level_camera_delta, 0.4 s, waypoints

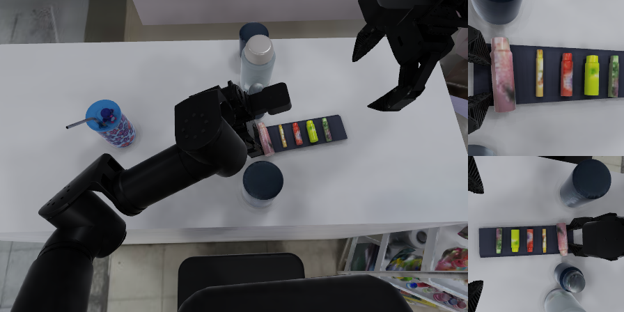R 232 478 293, -25 97 -4, -15 0 99, 95. L 59 695 269, 38 92 7, 17 0 -98, 33. Camera 716, 0 95 32, 100 0 0

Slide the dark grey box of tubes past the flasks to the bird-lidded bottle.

R500500500500500500500 L501507500500500500499
